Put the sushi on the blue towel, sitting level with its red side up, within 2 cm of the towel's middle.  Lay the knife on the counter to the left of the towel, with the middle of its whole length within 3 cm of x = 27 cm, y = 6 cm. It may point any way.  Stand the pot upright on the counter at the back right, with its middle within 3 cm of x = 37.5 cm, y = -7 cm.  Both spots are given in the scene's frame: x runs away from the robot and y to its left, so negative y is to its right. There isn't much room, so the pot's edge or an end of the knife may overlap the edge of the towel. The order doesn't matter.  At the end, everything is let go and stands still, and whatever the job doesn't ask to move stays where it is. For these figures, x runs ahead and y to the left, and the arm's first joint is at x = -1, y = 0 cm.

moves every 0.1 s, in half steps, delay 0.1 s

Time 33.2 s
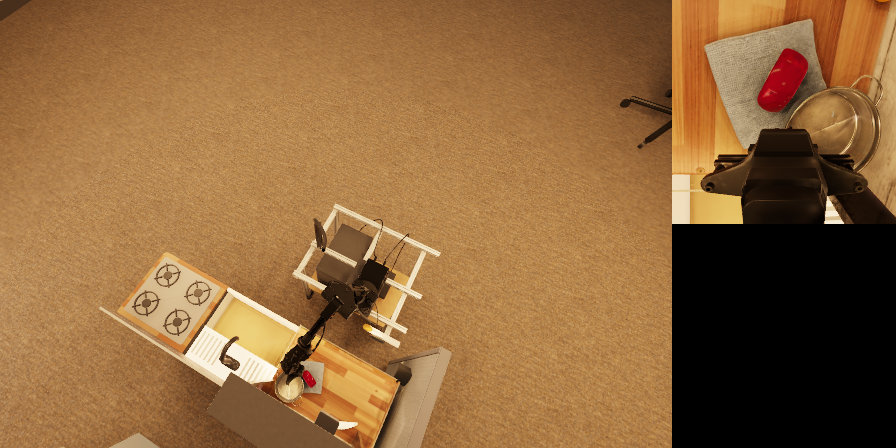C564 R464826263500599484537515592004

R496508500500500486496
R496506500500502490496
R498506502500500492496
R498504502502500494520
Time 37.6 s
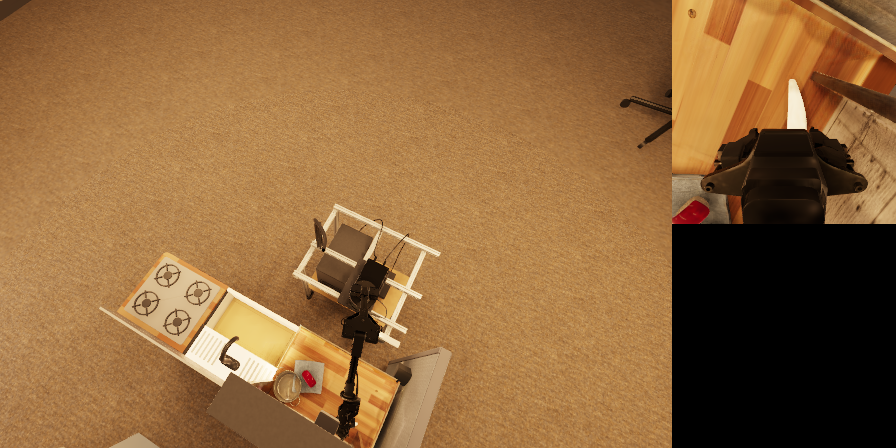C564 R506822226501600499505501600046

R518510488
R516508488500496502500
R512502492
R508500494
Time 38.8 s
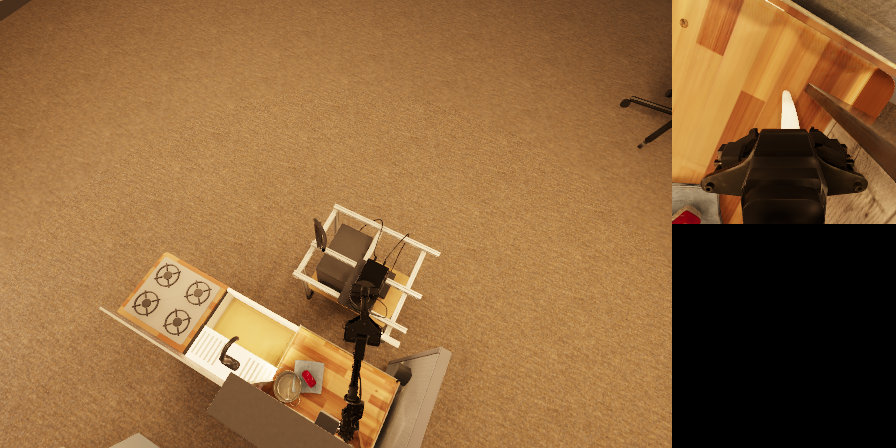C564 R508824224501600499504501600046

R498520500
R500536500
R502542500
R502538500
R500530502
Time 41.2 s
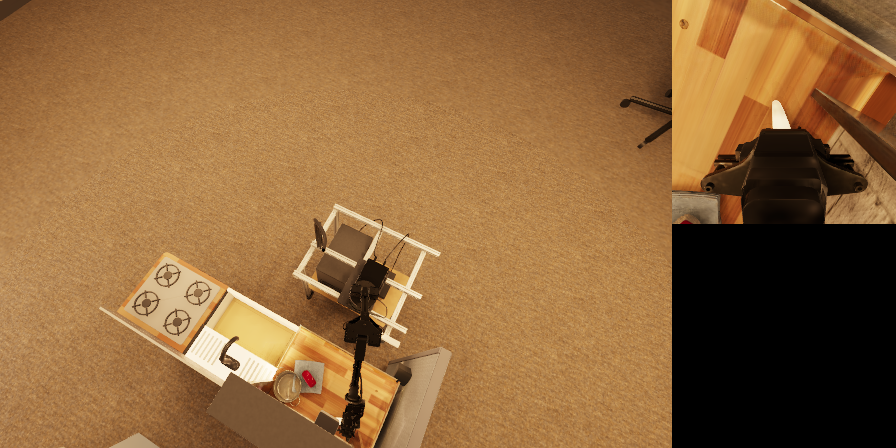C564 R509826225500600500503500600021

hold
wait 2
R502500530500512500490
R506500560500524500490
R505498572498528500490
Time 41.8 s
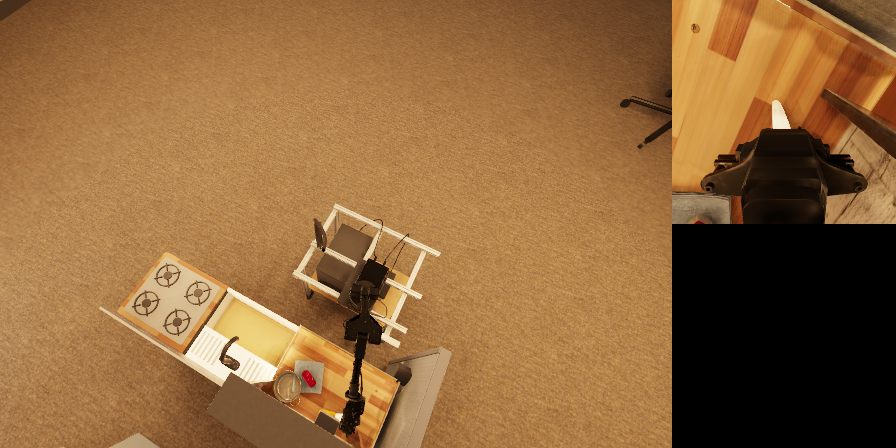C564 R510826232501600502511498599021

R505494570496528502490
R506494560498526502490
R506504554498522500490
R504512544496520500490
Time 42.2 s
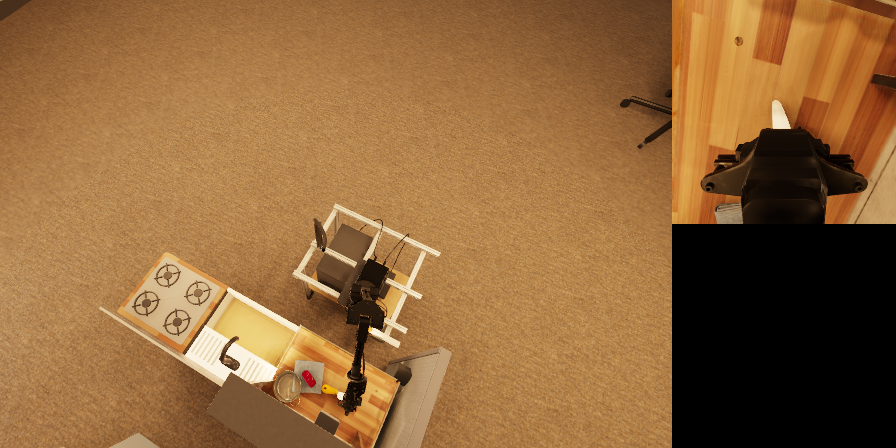C564 R511826245500600500528500596021

R504514542500518500490
R502512532500514500490
R502508520498510500490
R500512512498508500490
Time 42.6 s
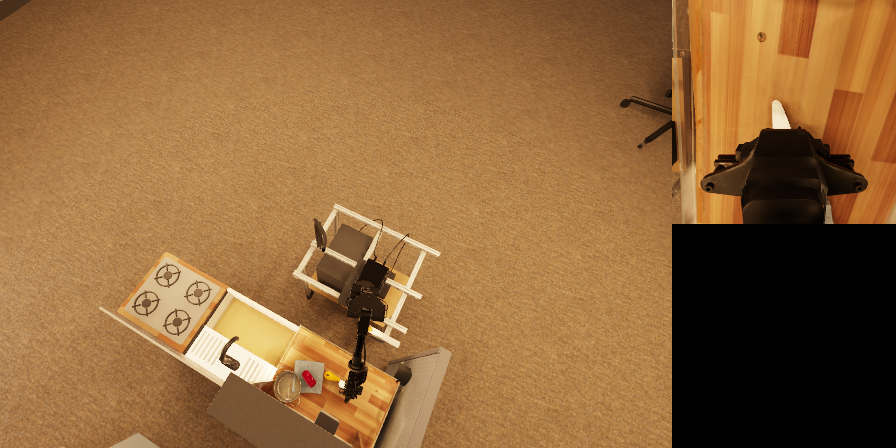C564 R512829252501600501537499593021

R502514504
R500516502
R500518504
R500518504
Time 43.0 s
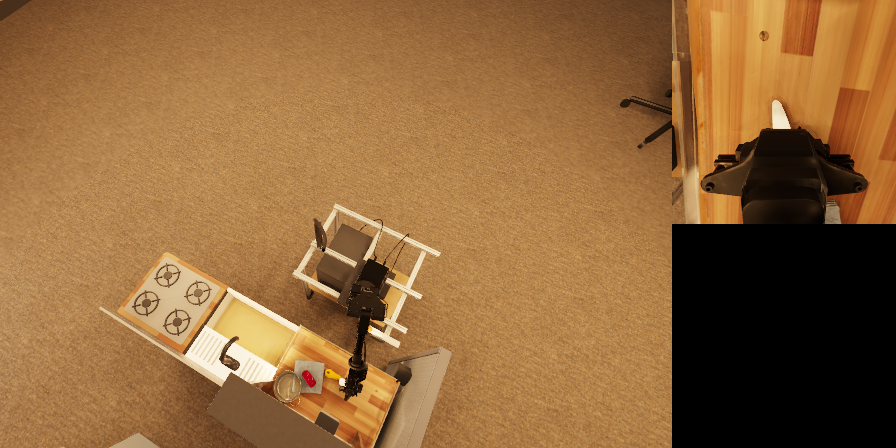C564 R512830253500600498538501592021

R500518506
R502518504
R500512502
R500508502
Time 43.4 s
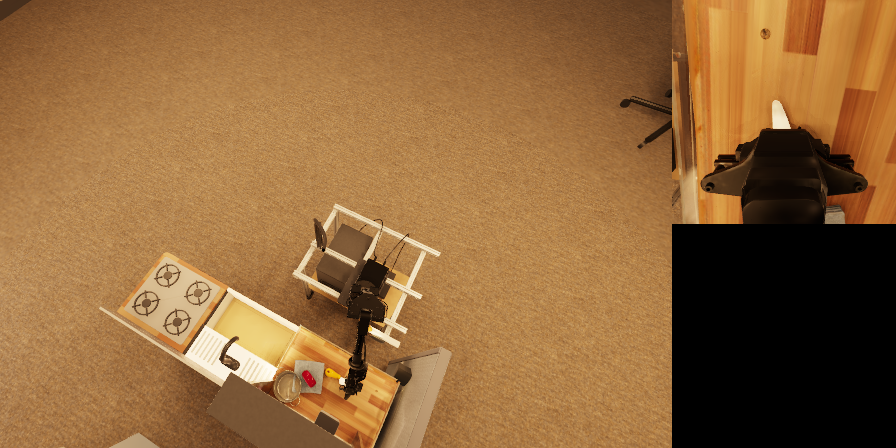C564 R512832253500600498538501592021

R500506500
R500506500
R500506500
R502504500
R500504502
R500504502
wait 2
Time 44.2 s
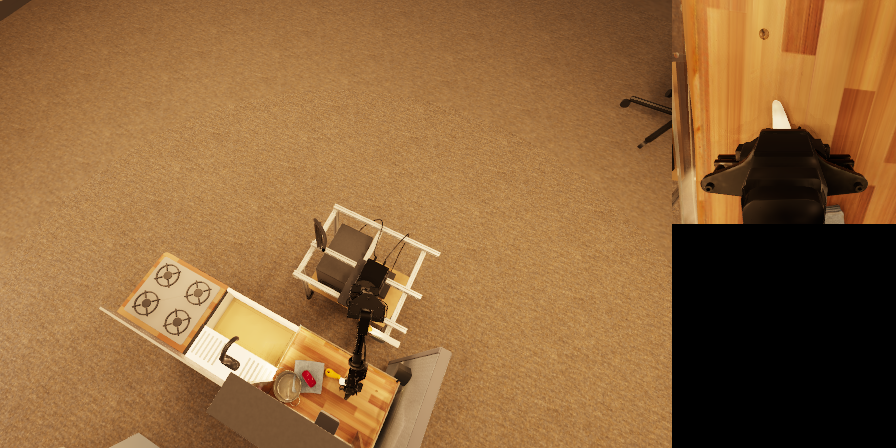C564 R512832253500600498539502592021

hold
R500500502500502500527
R500502500500502500527
R502502502500500500522
R500502506504500500505
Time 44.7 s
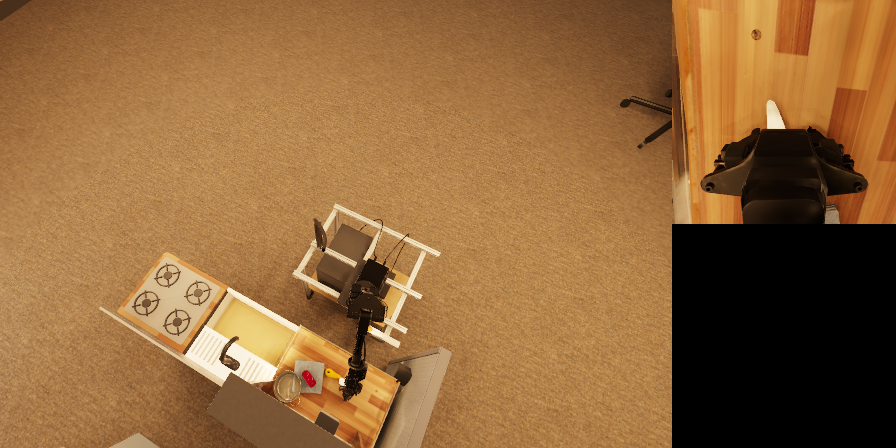C564 R512832252500600495539505592046

R500502506
R502502506
R500502506
R500480504
R500458502
R498430490
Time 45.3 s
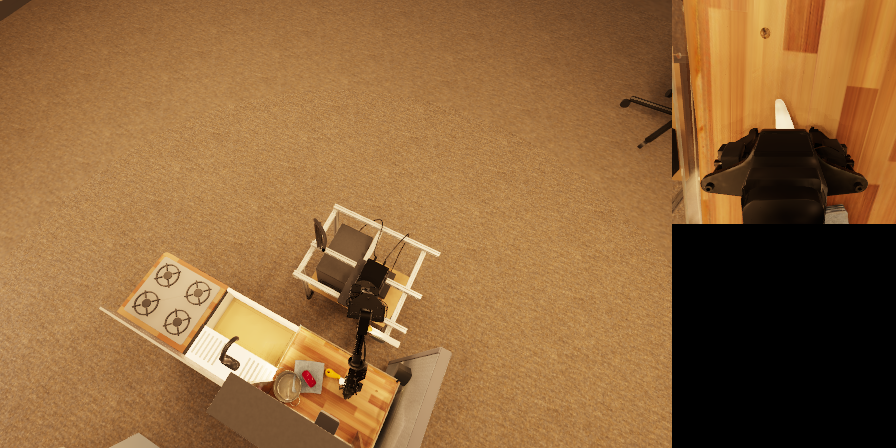C564 R513832255502600503540497591046

R496408480492500502500
R494406476486498502500
R494412478486498502500
R496444482490498504500
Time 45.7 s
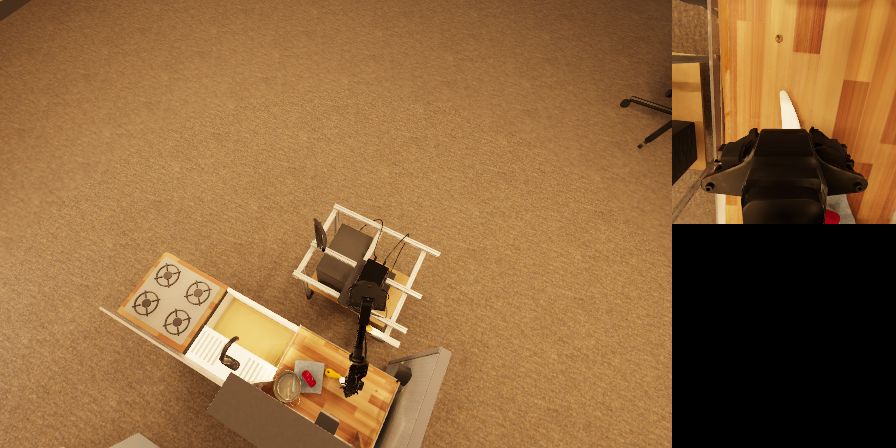C564 R513818256503600505541494591046

R496470482488498504500
R496482486490498502500
R496482486492500502500
R498482486490498502500
R498482486492498502500
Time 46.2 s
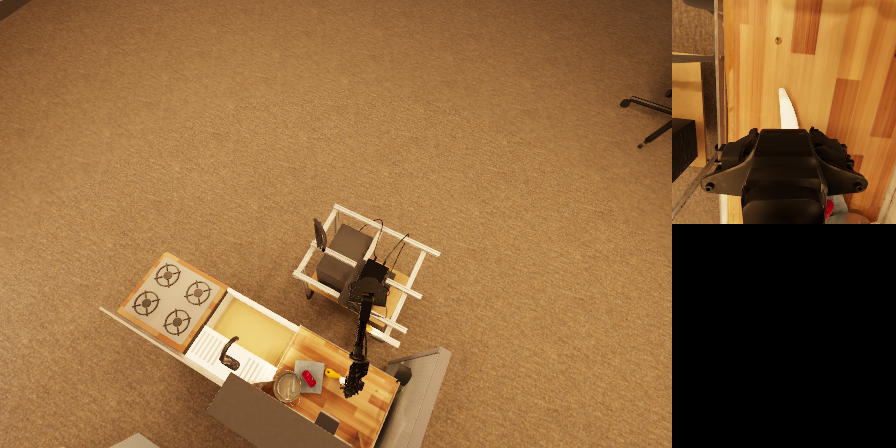C564 R513816255502600503540497591046

R496486488494498502500
R498492492
R498496498
hold
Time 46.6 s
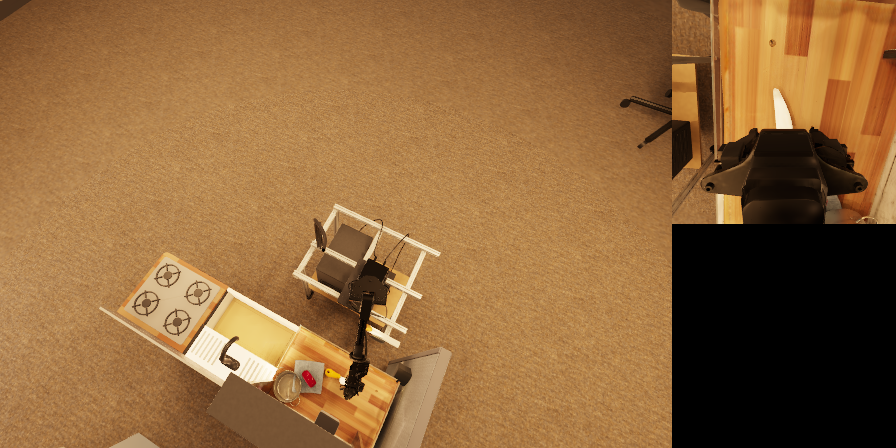C564 R513814254501600501540499592046

hold
hold
hold
hold
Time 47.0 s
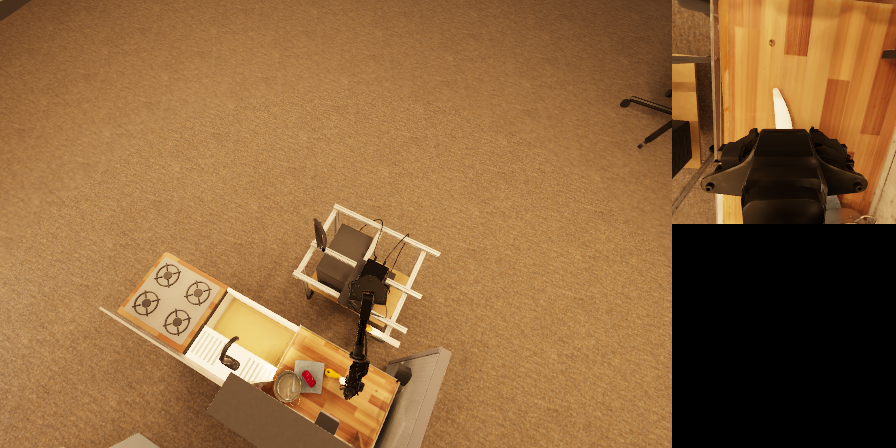C564 R513814254501600500540499592046

hold
hold
hold
hold
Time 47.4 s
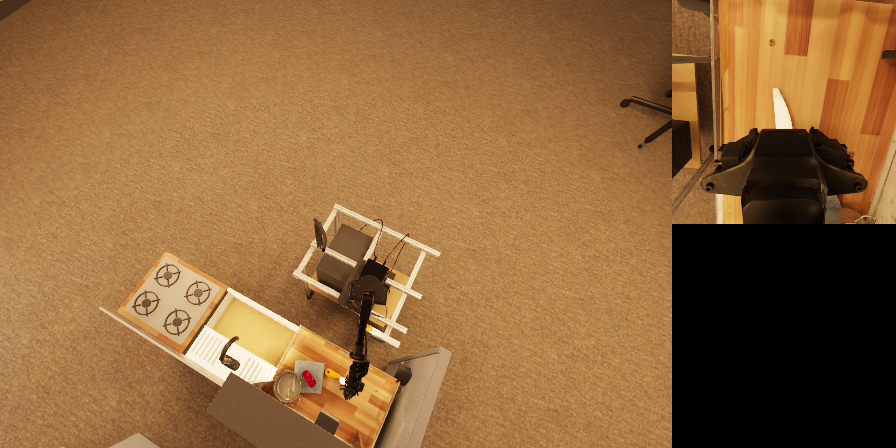C564 R513814254501600500540499592046

hold
hold
hold
hold
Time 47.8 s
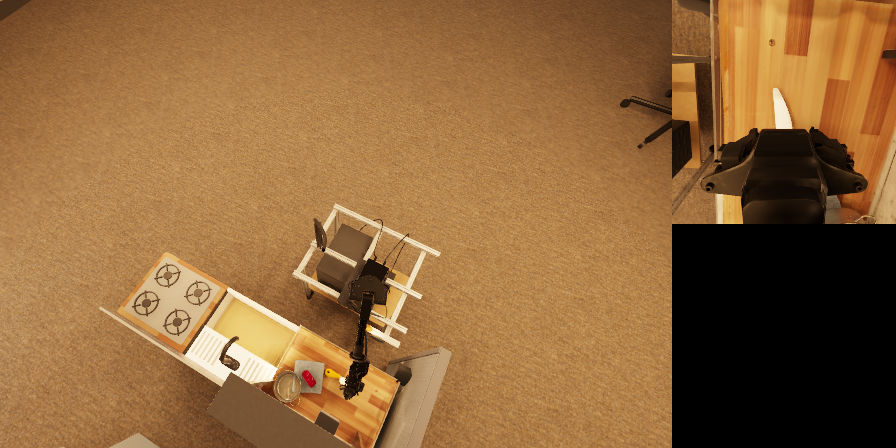C564 R513814254501600500540499592046

done
